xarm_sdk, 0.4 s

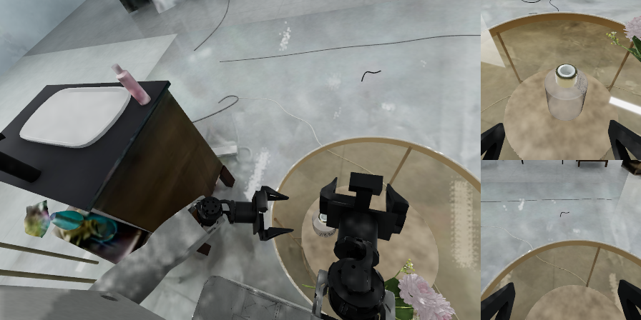R 442 -258 269, 93 -3 -36, -2 -100 2, 89. L 401 -96 119, 29 -86 -41, -95 -32 -2, 89. Camera 220 -219 728, 43 41 -80, 30 -90 -30
right.set_servo_cartesian([441.8, -258.0, 269.5, 176.6, -69.0, 1.9])
right.set_gripper_position(843)
left.set_servo_cartesian([400.9, -96.0, 118.9, -177.5, -65.6, -73.9])
left.set_gripper_position(841)

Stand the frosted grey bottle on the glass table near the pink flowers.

right.set_gripper_position(849)
left.set_servo_cartesian([394.6, -92.0, 124.2, -179.8, -65.1, -72.2])
left.set_gripper_position(845)
